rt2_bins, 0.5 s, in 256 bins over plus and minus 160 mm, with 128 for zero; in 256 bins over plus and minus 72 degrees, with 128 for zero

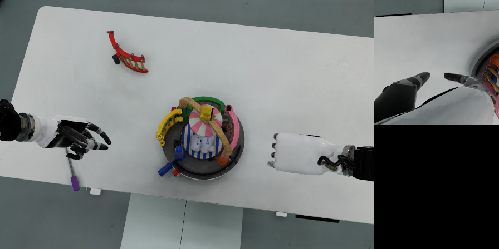R 304 -215 109, -7 -9 -99, 8 99 -9, 21, tips -25 136 200, -32 175 214, -39 127 163, -60 130 156, -82 134 150. L 309 201 152, -15 -96 -25, 51 14 -85, 29, tips 28 114 189, 30 179 200, 37 127 148, 58 132 142, 80 136 135. Camera 184 -1 773, 29 4 -96, 9 -100 -1

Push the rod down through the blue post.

0 128 128 128 128 128 128 186 128 128 128 128 128 128 128 128 128 128 128 128 128 128 128 120 148 145 135 113 114 153 128 127 128 128 129 128 128 128 128 128 128 128 128 128 128
